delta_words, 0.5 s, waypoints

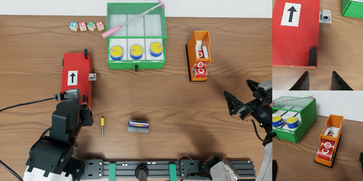R 357 549 195, -42 28 87, 90 -1 44, 94. L -182 638 156, 0 71 70, 99 -11 11, 28. Camera 785, 2 95 32, 100 -3 0

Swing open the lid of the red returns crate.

R tipaway 0 close 1 L left 13 down 16 away 31 tipaway 6 cw 2 tipleft 5 open 5
